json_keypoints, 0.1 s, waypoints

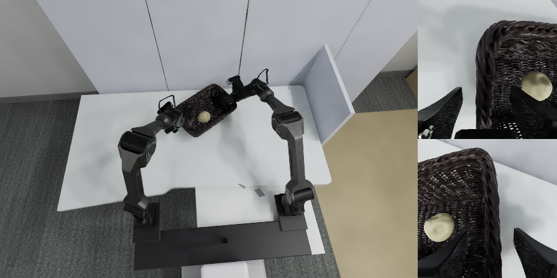R 540 -94 81, 32 53 -78, 55 -78 -30, 59. L 414 148 84, 39 -6 -92, 55 -79 28, 61. Camera -195 48 1072, 46 -3 -89, -7 -100 -1
{"right": {"points": [500.8, -158.5, 174.3, 518.0, -63.8, 92.5, 561.4, -124.8, 68.8]}, "left": {"points": [366.6, 155.3, 193.9, 435.8, 116.5, 95.3, 391.9, 180.0, 72.3]}}

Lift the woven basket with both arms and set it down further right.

{"right": {"points": [501.0, -158.6, 174.4, 530.0, -80.1, 86.5, 549.9, -108.1, 75.5]}, "left": {"points": [366.4, 155.7, 193.1, 424.5, 133.4, 88.7, 403.2, 164.0, 77.6]}}
